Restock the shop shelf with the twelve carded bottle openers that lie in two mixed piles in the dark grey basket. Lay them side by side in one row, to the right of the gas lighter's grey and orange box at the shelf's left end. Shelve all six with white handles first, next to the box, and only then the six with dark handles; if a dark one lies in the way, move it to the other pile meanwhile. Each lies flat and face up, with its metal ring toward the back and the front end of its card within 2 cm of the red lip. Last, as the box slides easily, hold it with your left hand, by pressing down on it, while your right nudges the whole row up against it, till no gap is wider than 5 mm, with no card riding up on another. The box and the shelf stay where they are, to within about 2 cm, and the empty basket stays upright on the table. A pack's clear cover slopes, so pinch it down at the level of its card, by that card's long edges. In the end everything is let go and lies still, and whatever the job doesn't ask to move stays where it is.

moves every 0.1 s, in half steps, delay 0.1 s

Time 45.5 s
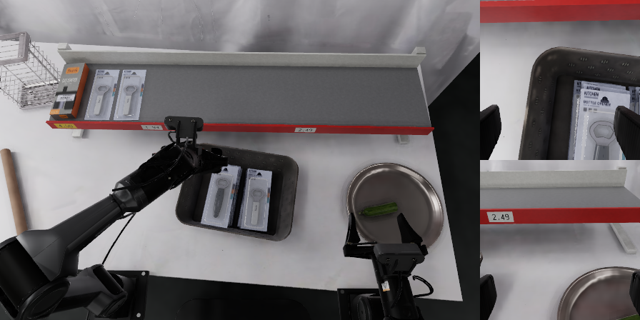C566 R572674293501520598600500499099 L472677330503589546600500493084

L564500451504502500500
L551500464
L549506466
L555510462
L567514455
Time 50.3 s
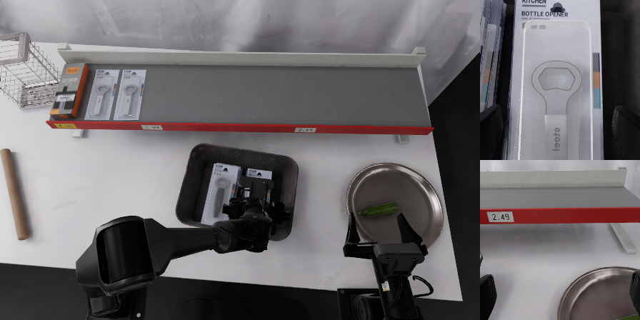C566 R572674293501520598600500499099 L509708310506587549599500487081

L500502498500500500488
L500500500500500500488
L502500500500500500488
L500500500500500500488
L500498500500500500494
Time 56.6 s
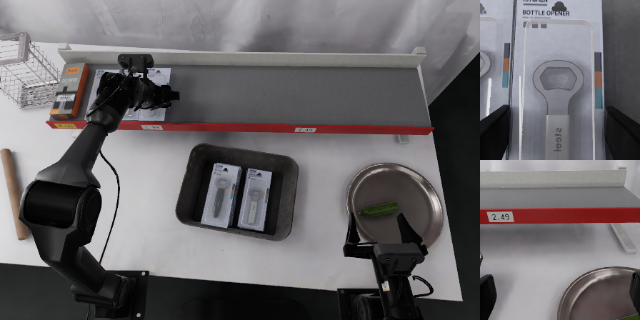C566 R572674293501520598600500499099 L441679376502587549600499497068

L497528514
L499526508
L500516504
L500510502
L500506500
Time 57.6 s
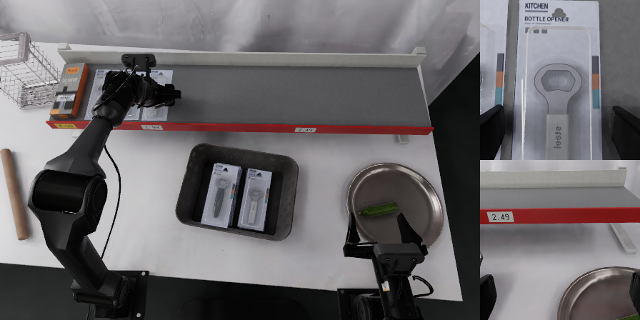C566 R572674293501520598600500499099 L441684379502587548600499497077

L500506496
L500506496
L500506496
L501482490
L503460486
L513454459
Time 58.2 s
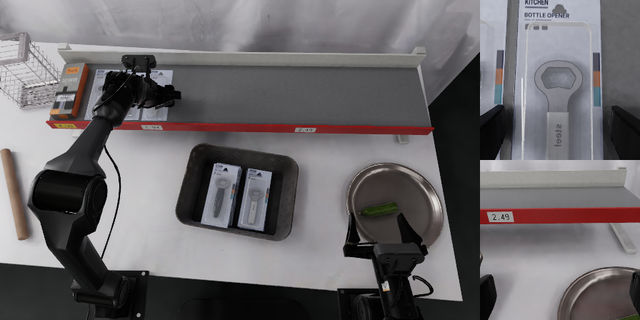C566 R572674293501520598600500499099 L441684378502588547600500497076

L525454438500502500500
L532464421
L523480442
L530488445500502502500
L540490443
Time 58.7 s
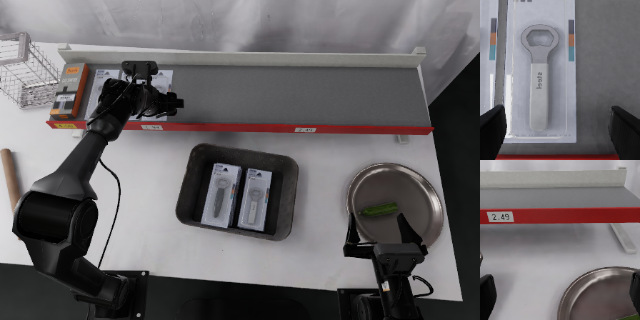C566 R572674293501520598600500499099 L445678367503588547600499496076

L551490432500504502500
L538488453
L541490455502502500506
L546492448502502500506
L555494437
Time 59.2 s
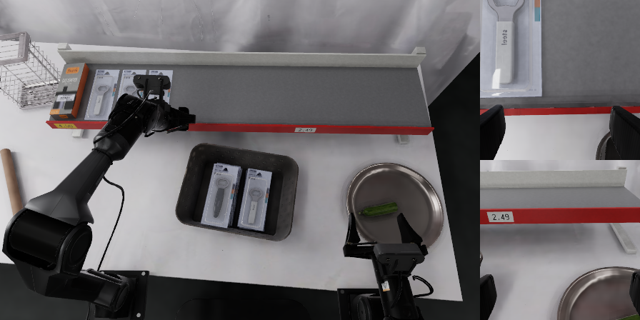C566 R572674293501520598600500499099 L454677356503588547600500494079

L541492457
L541492457502500500500
L546494448500502502500
L555496437
L538496453
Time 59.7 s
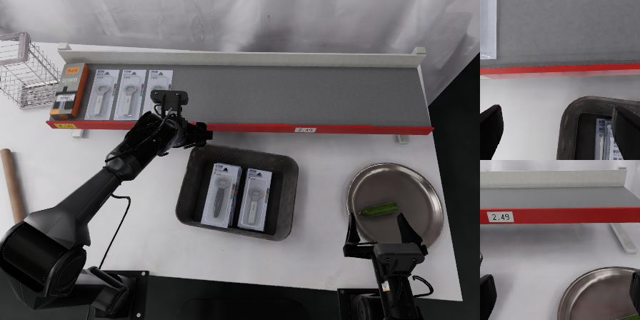C566 R572674293501520598600500499099 L465676346505588547600499491081

L536496453500500502505
L544494448500500502505
L553494438500502502500
L537496455
L535498455
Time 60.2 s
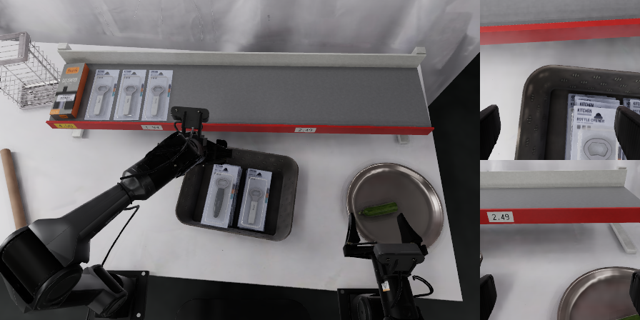C566 R572674293501520598600500499099 L476676335506588547599500489085

L542500449502500502500
L551502440
L535500455
L533506457502500502500
L540516453
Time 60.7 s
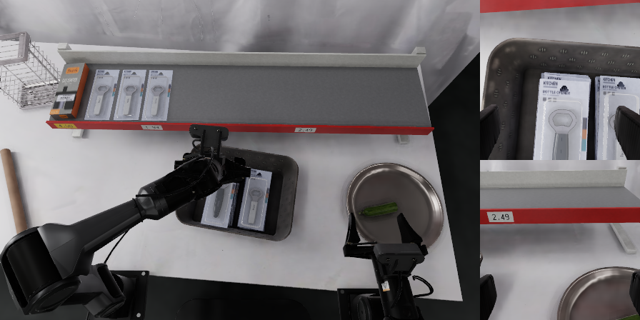C566 R572674293501520598600500499099 L485677325507588547599499487085

L550522442
L535518459500500504500
L531522461
L537528457502500504500
L544532452502502504500
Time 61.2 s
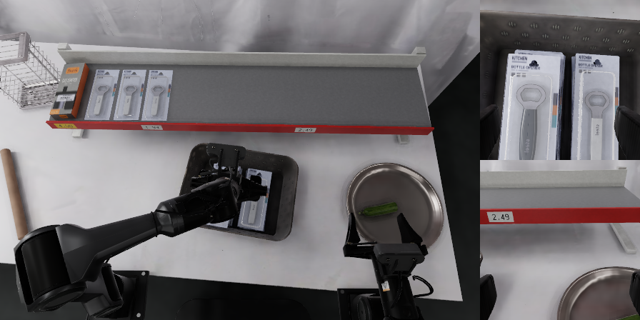C566 R572674293501520598600500499099 L495681316508588547599499486085

L533526463
L526524470
L522522476
L520522478
L519518482
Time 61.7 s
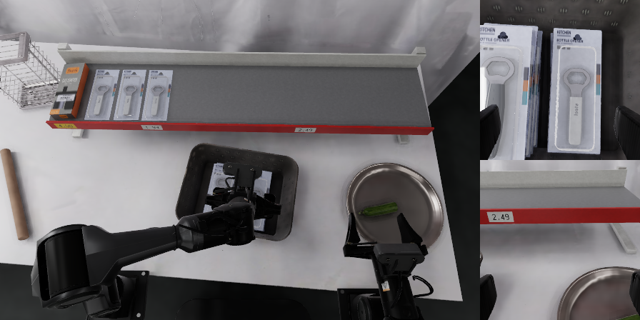C566 R572674293501520598600500499099 L501687308507588547599500484085

L517514485504502500500
L515512489
L513510491
L511510491
L511510489
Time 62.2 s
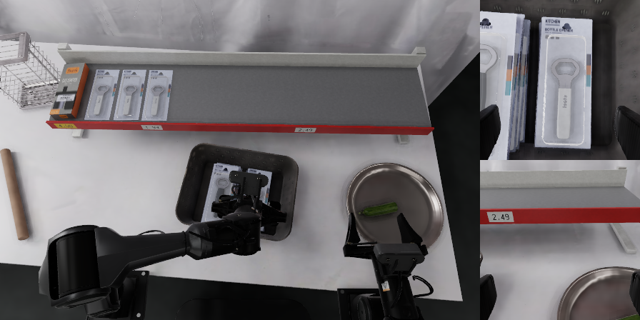C566 R572674293501520598600500499099 L504690305508588547599500484085

L511510489
L507506493
L506502498
hold
hold
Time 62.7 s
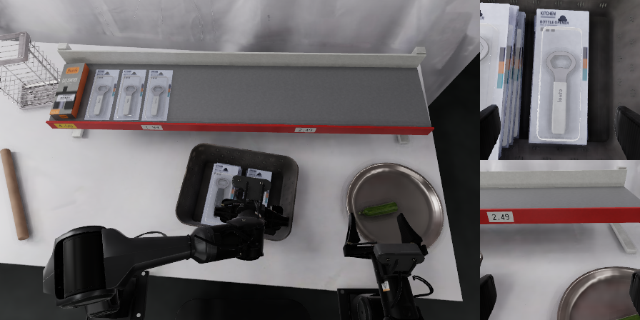C566 R572674293501520598600500499099 L506691303507588547599500484085

hold
hold
hold
hold
hold
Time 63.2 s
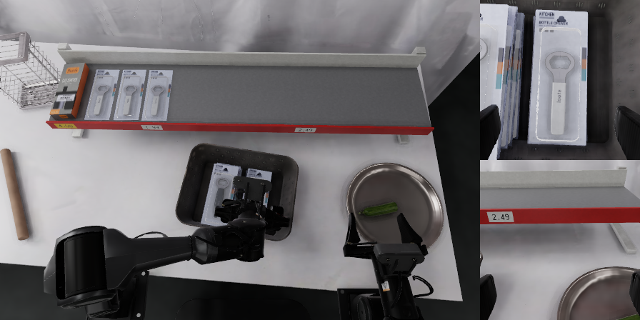C566 R572674293501520598600500499099 L506692303508587548599501484085

hold
L505520516
L508542527500502500500
L511558535500504500496
L509566539
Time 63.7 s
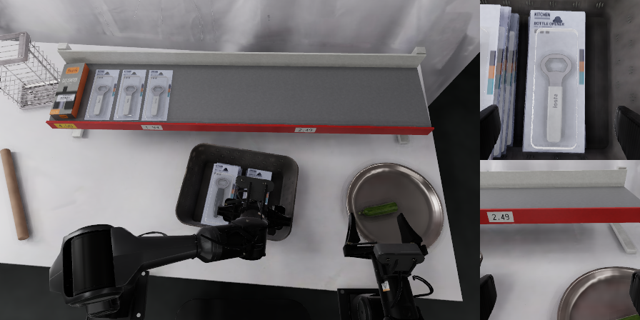C566 R572674293501520598600500499099 L507695305508587548598501482085

L505554534
L500540526
L497528516
L495524508
L492524505
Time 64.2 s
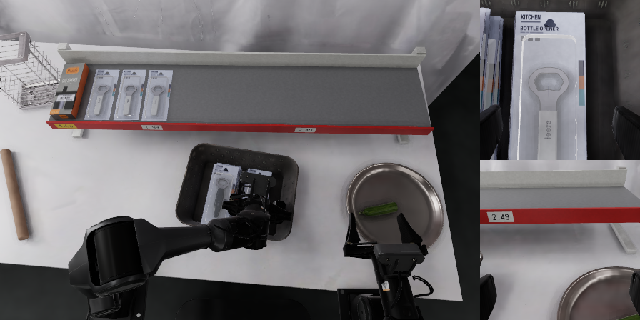C566 R572674293501520598600500499099 L509704310509587548598501481082

L490526505
L490526505
L490526505
L490526503
L492526503
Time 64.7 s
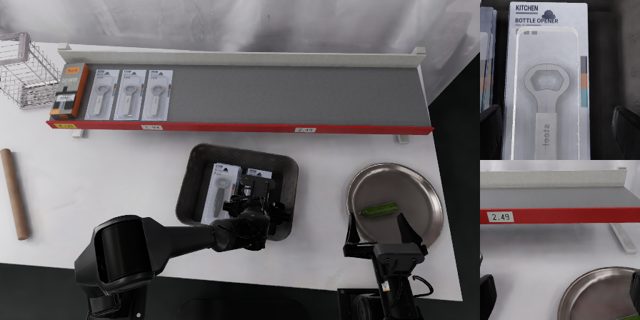C566 R572674293501520598600500499099 L509709310509587549598501481082

L492518503
L492510503
L490508503
L490506503
L490506503
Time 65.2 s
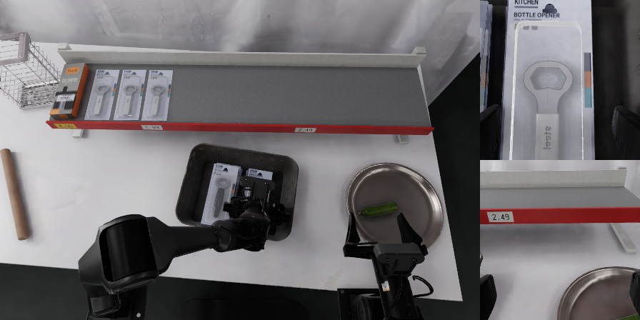C566 R572674293501520598600500499099 L510711310509587549598500481082

L490506503
L492504503498500502494
L496502500500500500494
L498502500500500500488
L498500500500500500488
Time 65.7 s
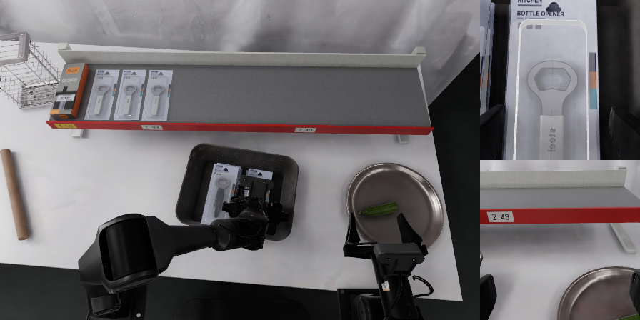C566 R572674293501520598600500499099 L509711311509587548598500481075

L500498500500500500488
L500498500500500500488
L502498500500500500494
L500498500500500500494
L500472500500500500494
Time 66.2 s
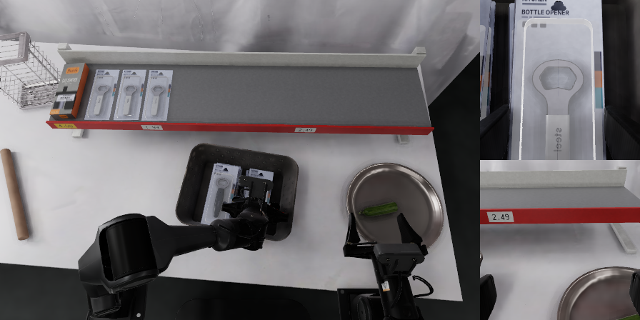C566 R572674293501520598600500499099 L509711311509587548598500481068

L500446500500500500504
L500406500
L502376502
L498362504500496500500
L492360505500494500500
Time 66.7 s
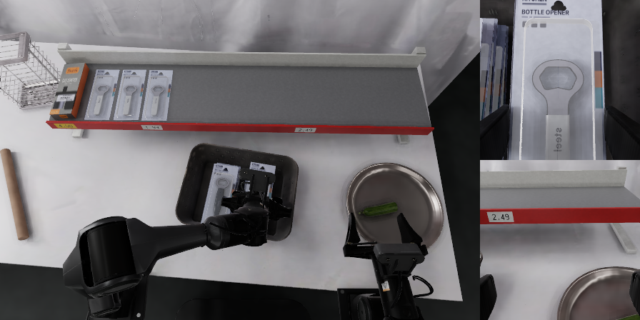C566 R572674293501520598600500499099 L509697311509587548598500481068

L473368516498492502500
L456376528498492502500
L443406539498492502500
L437434545
L440452547498496500500
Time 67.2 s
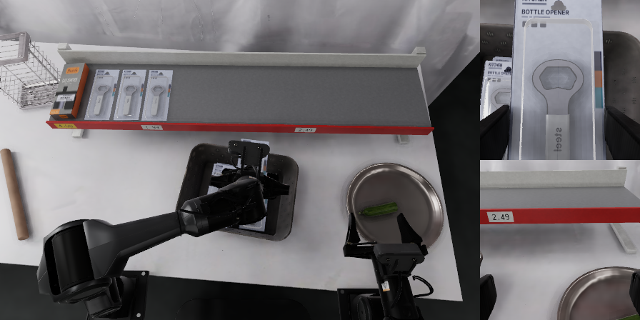C566 R572674293501520598600500499099 L503674317506587549599501487068

L440468549
L438478551500496498500
L438486551
L440494553500498498500
L440498553500498498500
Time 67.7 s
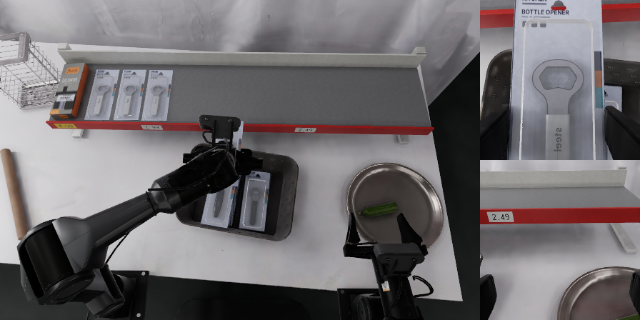C566 R572674293501520598600500499099 L489669328502588548600502491068

L440498555
L442500557502498496500
L444502559
L448502558502498496500
L451508560
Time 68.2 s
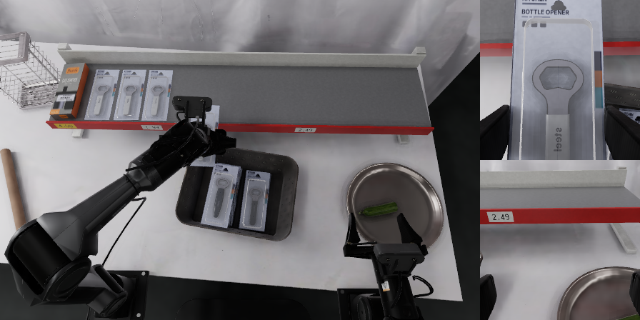C566 R572674293501520598600500499099 L475671340501588547600502495068

L455514564502498498500
L463516563
L478510548
L489506543
L497506540504502496500
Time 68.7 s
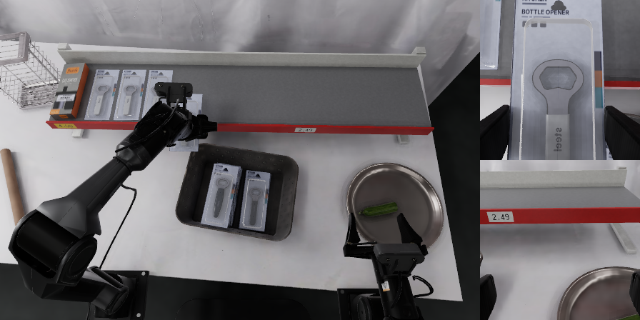C566 R572674293501520598600500499099 L464675351499589546600502497068

L499508540
L499506536
L500504530
L502500526
L504498524
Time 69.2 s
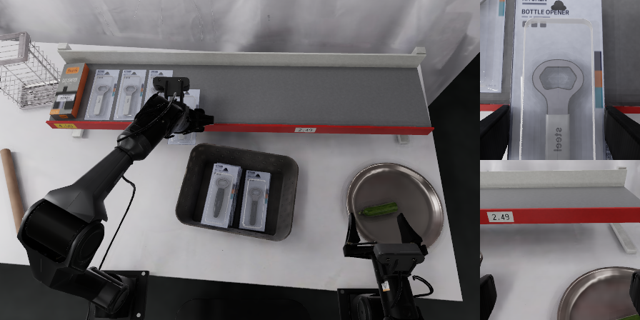C566 R572674293501520598600500499099 L462678357500589546600502497068

L504498524
L504498524504500496500
L504498522504500496500
L505496518
L507492511
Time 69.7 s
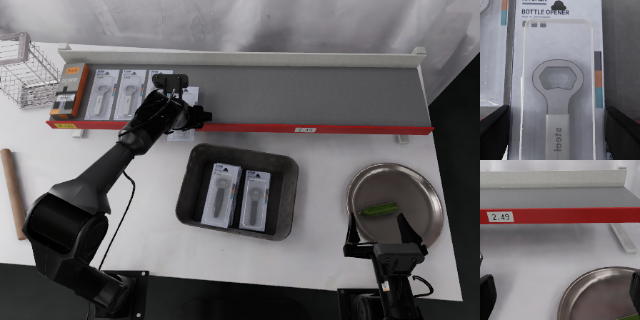C566 R572674293501520598600500499099 L461680360499589546600502497068

L507490509
L507490509
L509490509
L509490509504500496500
L507492507
L504496504
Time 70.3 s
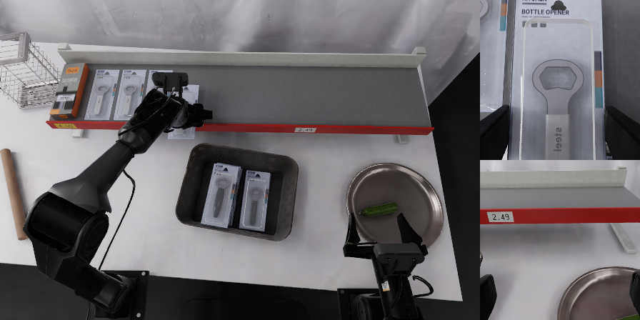C566 R572674293501520598600500499099 L462679361501588547600501497068

hold
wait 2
L496500530
L493500559
L489500561
L488510553
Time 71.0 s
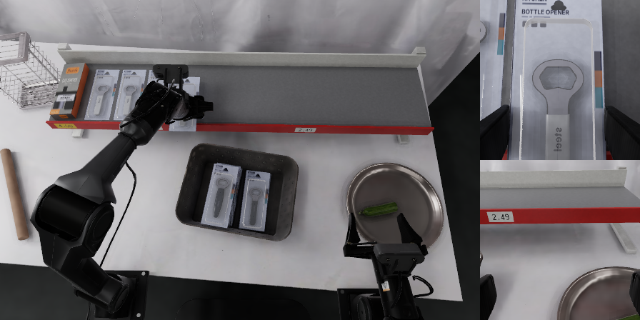C566 R572674293501520598600500499099 L462678368502587549600499497068

L488516547
L491524535
L492528525
L495526512
L499522510
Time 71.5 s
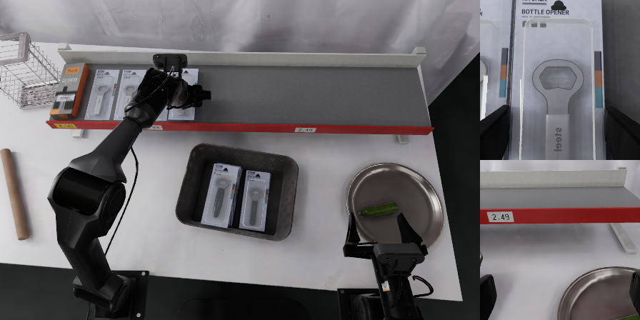C566 R572674293501520598600500499099 L460683377501588547600500497068

L500514506
L500508502
hold
hold
L498502496500500500514
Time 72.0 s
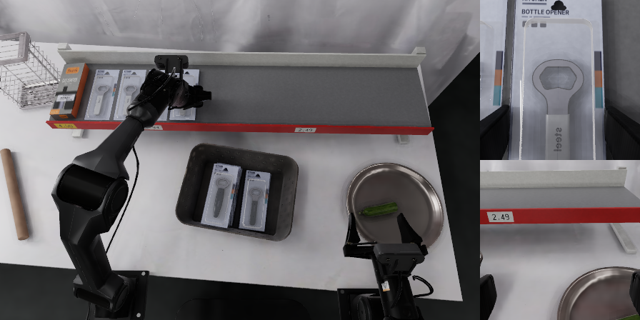C566 R572674293501520598600500499099 L460685378501588548600500497068

L498504496500500500508
L498502496
L498500496
L498500496
hold
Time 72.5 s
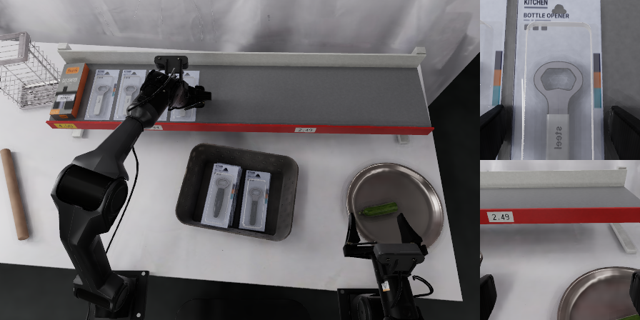C566 R572674293501520598600500499099 L460685378502588548600500497076

hold
L501478492
L503458486
L509456457498502500500
L513460435500504500500
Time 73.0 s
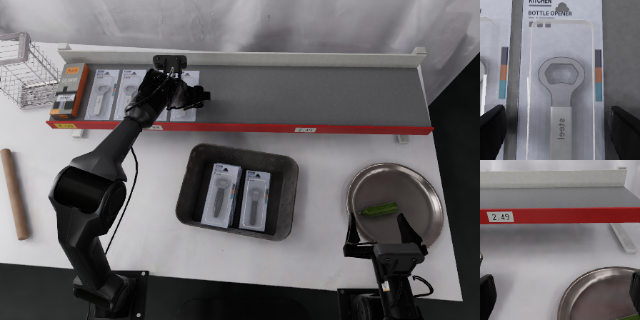C566 R572674293501520598600500499099 L459682377501588547600500498076

L518470420
L523484414498506500505
L527490416500506500505
L528492420
L530494421502504500500
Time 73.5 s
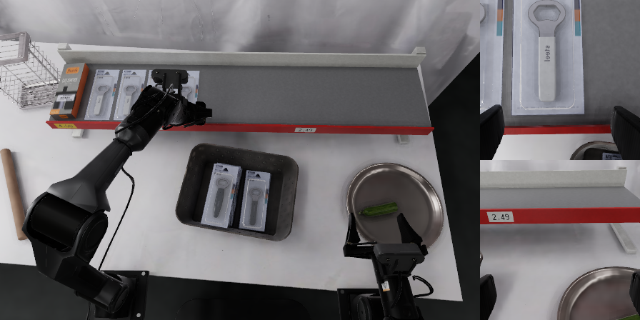C566 R572674293501520598600500499099 L462677359503589546600500494080

L532494421
L532494421504504500500
L534496421504504500506
L534498423502504500506
L534498423502504500500
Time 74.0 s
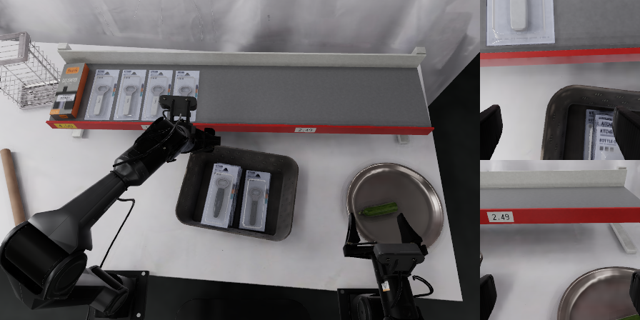C566 R572674293501520598600500499099 L468677342504588547600500491084

L532502421
L528504418500504502500
L526506418
L526510418500502502500
L526514420500502502500
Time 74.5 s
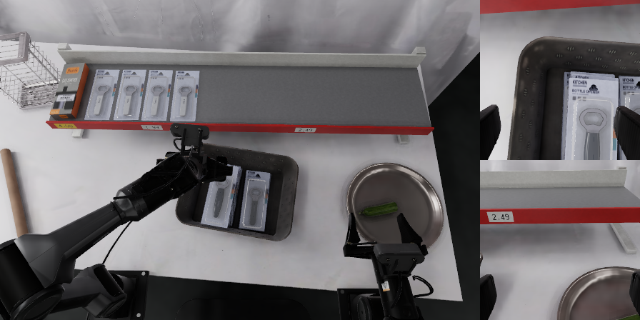C566 R572674293501520598600500499099 L476677325507588547599499487085

L522514426
L514510449
L511510459502500502500
L509512463
L509512465
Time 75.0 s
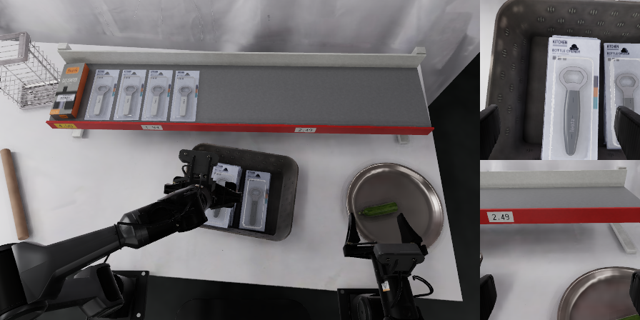C566 R572674293501520598600500499099 L480680312508588547599499485085

L508510469502502502500
L506508475
L505506482
L503504484
L503504486
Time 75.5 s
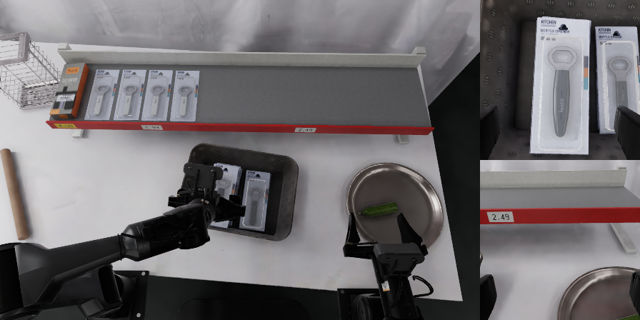C566 R572674293501520598600500499099 L482682306509588547599498484085

L503504486
L503506486
L499504490
L498502496
hold
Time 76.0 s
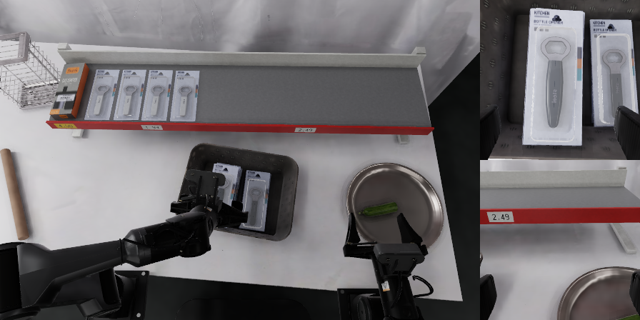C566 R572674293501520598600500499099 L484683303510588547599498484085

hold
hold
L497522514
L500542528502502504500
L503558536
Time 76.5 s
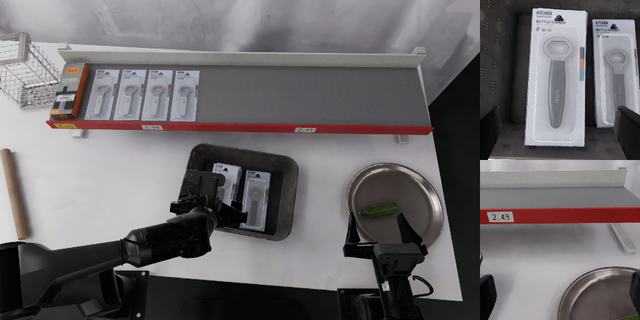C566 R572674293501520598600500499099 L483684304508588547599500484085

L509562541500504500500
L511570535
L510578527
L507564515
L505544508
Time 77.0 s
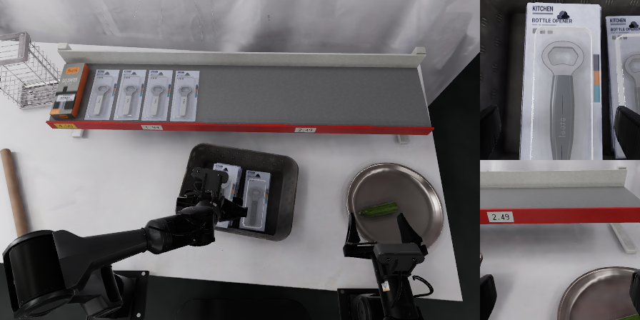C566 R572674293501520598600500499099 L483698310507588547598501482085

L504522506
L502510504
L502506504
L500506502
L500506502
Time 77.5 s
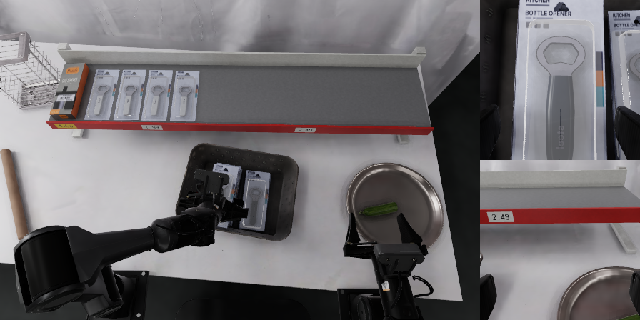C566 R572674293501520598600500499099 L484702311508587548598500482085

L500506502
L500504502500500500494
L500502500500500500494
L500502500500500500488
L500502500500500500488
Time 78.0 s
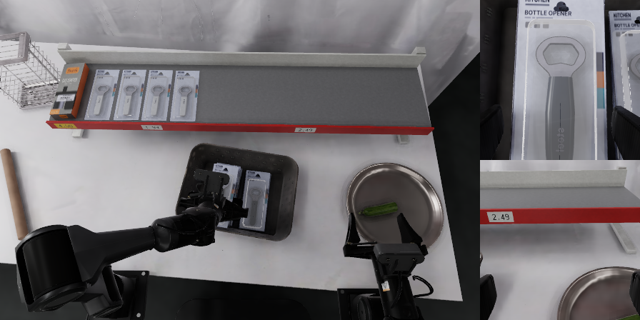C566 R572674293501520598600500499099 L484702311508587548598500482078

L500500500500500500488
L500500500500500500488
L498500500500500500488
L498500500500500500494
L498500500500500500494
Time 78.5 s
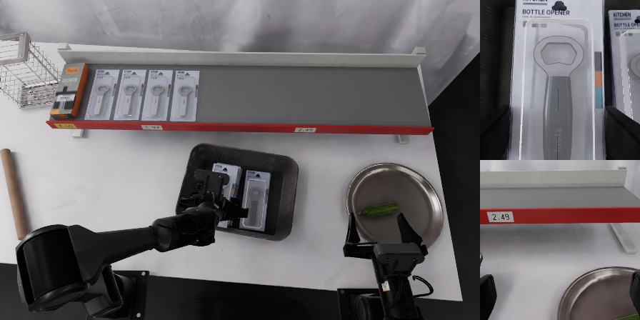C566 R572674293501520598600500499099 L484702311509588548598500482068

L506472500500500500494
L514446497500500500504
L544442499
L566450497
L578464494
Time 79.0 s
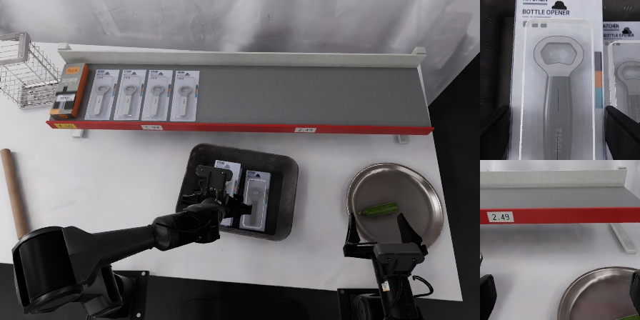C566 R572674293501520598600500499099 L487697312508587548599500483068

L558480493
L548490492
L544492495
L546494494
L540492495
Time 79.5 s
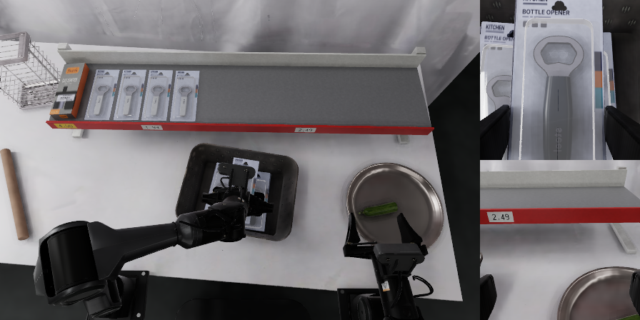C566 R572674293501520598600500499099 L499694312508587548599500483068

L534492493
L528492494
L526494494
L524494494
L523494492
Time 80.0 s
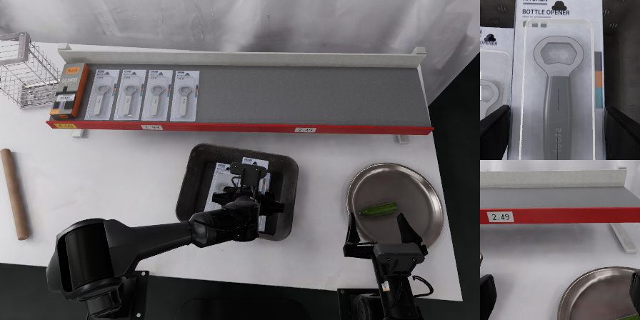C566 R572674293501520598600500499099 L504694312508587548598500483068

L523492492
L517492493
L511492493
L507494493
L507494493
